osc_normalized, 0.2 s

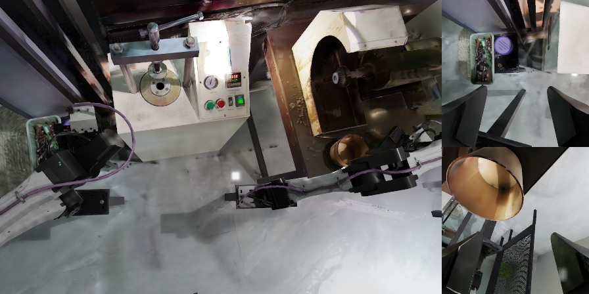R 101 -662 109, 12 11 -99, -71 -68 -16, 87. L 186 243 127, 72 23 -65, 16 -97 -17, 78. Camera 1 -7 1027, 16 -14 -98, -4 -99 14

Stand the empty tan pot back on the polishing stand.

[0.000, 0.000, 0.000, 0.000, 0.000, 0.000, -1.00, 0.000, 0.000, 0.000, 0.000, 0.000, 0.000, -0.80]
